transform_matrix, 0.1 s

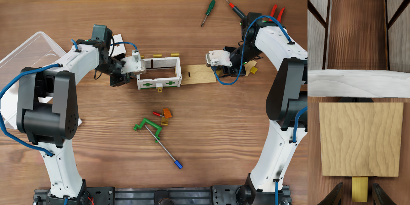R 423 -221 14, -3 33 -95, 100 7 -1, 30. L 404 93 20, 4 -57 -82, -100 -6 0, 0. Camera 62 27 786, 31 0 -95, -2 -100 0
right matrix: -0.062 0.998 -0.027 0.423 0.943 0.068 0.326 -0.221 0.327 -0.005 -0.945 0.014; gripper: 0.030
left matrix: 0.048 -0.998 0.035 0.404 -0.820 -0.060 -0.569 0.093 0.570 -0.002 -0.821 0.020; gripper: 0.000

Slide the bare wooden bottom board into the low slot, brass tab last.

right matrix: -0.054 0.998 -0.025 0.424 0.946 0.059 0.318 -0.222 0.319 -0.006 -0.948 0.013; gripper: 0.024
left matrix: 0.048 -0.998 0.034 0.404 -0.819 -0.059 -0.570 0.093 0.571 -0.001 -0.821 0.020
